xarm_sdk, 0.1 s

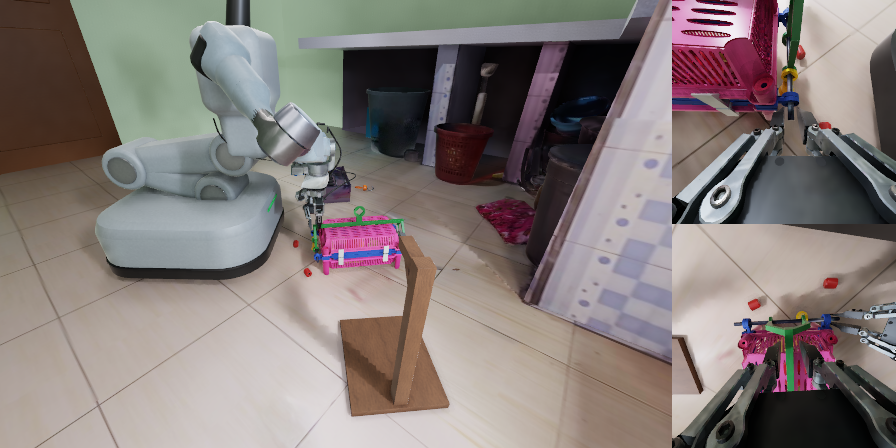R 238 -107 167, 0 0 -100, -16 99 0, 28. L 205 -13 80, 4 -68 -73, -98 -16 9, 17. Camera 328 -1060 712, -2 87 -49, 100 3 0
right.set_servo_cartesian([237.8, -107.3, 167.2, 179.9, -0.2, -170.5])
right.set_gripper_position(234)
left.set_servo_cartesian([204.6, -12.8, 80.4, 173.1, -42.3, -76.0])
left.set_gripper_position(143)

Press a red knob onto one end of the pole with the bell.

right.set_servo_cartesian([238.6, -109.2, 166.1, 179.9, -0.2, -170.9])
right.set_gripper_position(275)
left.set_servo_cartesian([205.8, -12.8, 80.5, 173.3, -42.3, -76.1])
left.set_gripper_position(180)
